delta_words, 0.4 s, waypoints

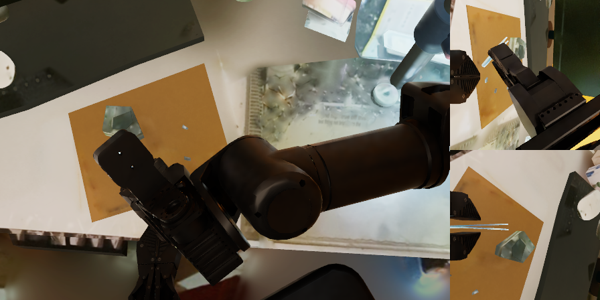R -128 726 188, -42 80 43, 71 0 70, 17. L -91 720 112, 1 35 94, 99 -11 4, 0. Camera 750, 0 95 30, 100 0 0

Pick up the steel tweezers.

R right 1 down 8 near 1 tipaway 0 close 1 L right 0 tipaway 0
